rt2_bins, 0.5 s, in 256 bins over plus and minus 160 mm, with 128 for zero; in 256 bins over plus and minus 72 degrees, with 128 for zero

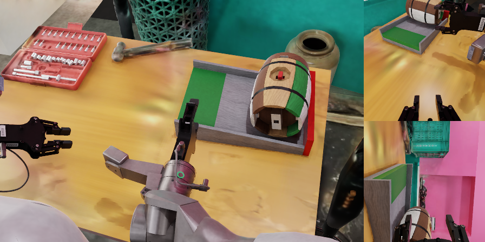R 476 -93 140, 99 -4 -12, 12 -2 99, 60. L 394 165 128, 41 -78 -47, -88 -47 0, 28. Camera 12 -202 725, 60 17 -78, 19 -98 -8

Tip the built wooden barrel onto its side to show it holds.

1 128 128 128 128 128 128 41 128 128 128 128 128 128 157
